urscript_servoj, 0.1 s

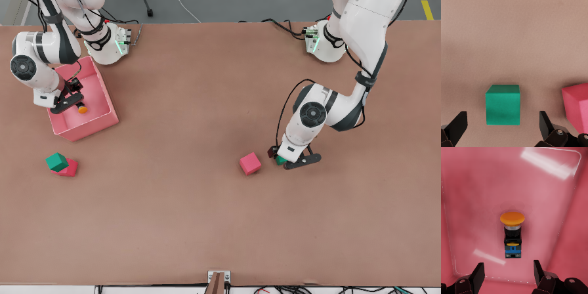R joints -14 -9 5 -162 -17 136 -31, 279 -614 96, -28 -18 -94, 59 -81 -2, 66. L joints -20 27 -7 -117 5 142 -45, 538 267 77, 0 0 -100, 26 -97 0, 89. Camera 855 32 1062, -33 -2 -94, 0 100 -2
servoj([-0.2392, -0.1636, 0.0797, -2.8317, -0.2954, 2.3717, -0.5389]) # right
rq_move(65) # right
servoj([-0.3486, 0.4649, -0.1217, -2.0335, 0.0883, 2.4767, -0.7785]) # left
rq_move(0) # left

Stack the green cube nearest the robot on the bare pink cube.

servoj([-0.2571, -0.1153, 0.0835, -2.8328, -0.3501, 2.4188, -0.4827]) # right
servoj([-0.3388, 0.4383, -0.1290, -2.0621, 0.0800, 2.4799, -0.7621]) # left
